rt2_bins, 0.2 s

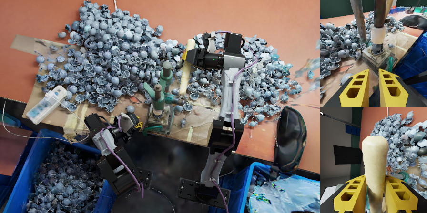R 443 25 263, 11 90 -41, 23 -43 -88, 28. L 209 160 83, 68 -62 -38, -67 -74 1, 15. Camera -111 -4 1378, 30 7 -95, 24 -97 0

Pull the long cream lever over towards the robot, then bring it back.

0 120 127 145 128 98 127 196 128 128 128 128 128 128 215
